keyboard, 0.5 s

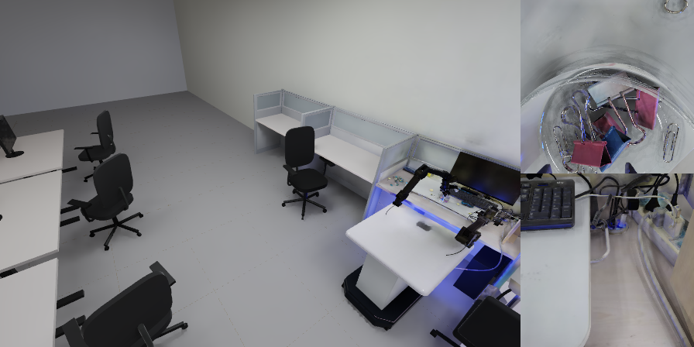R 1907 1382 1489, 81 34 49, 52 0 -86, 70. L 1806 1450 1887, 31 95 1, -22 8 -97, 35. Camera 1573, 0 54 84, 100 0 0

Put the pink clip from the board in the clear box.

L> r1 x2
